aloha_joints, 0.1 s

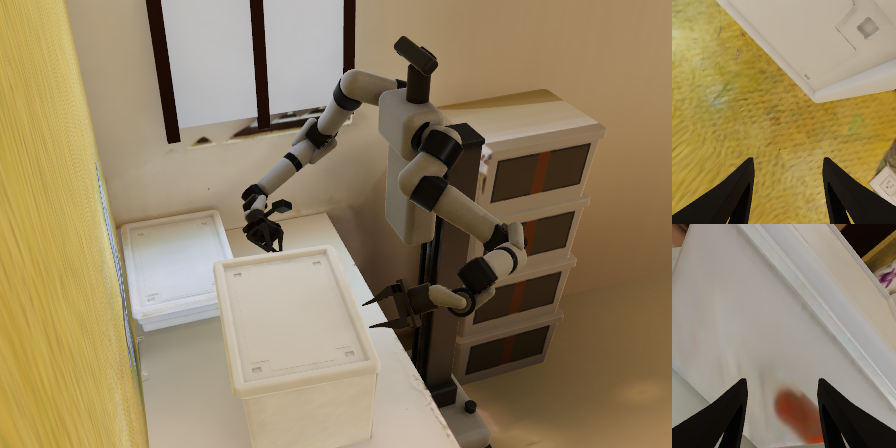R joints -17 36 -36 -81 -3 -57 -54, 389 -6 242, -12 96 -26, 71 27 66, 44. L joints 41 58 80 -105 -72 -72 17, 312 497 405, 85 -34 -40, -5 71 -70, 44. Camera 756 1497 1381, -28 -78 -56, -94 34 0
[0.723, 1.012, 1.394, -1.825, -1.249, -1.252, 0.302, 0.49, -0.288, 0.630, -0.620, -1.421, -0.046, -0.998, -0.934, 0.49]

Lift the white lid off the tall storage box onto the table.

[0.726, 0.990, 1.377, -1.785, -1.228, -1.257, 0.316, 0.50, -0.328, 0.712, -0.714, -1.489, 0.145, -0.803, -0.988, 0.50]
